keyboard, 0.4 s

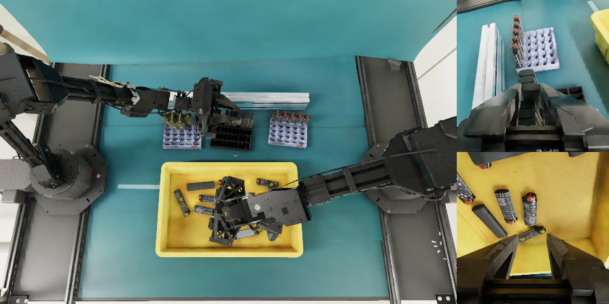R -24 723 57, -35 93 6, -21 -1 -98, 31. L 32 703 319, 93 38 -4, -12 19 -97, 20. Camera 806, 1 96 29, 100 -1 0

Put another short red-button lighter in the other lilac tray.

L> x16
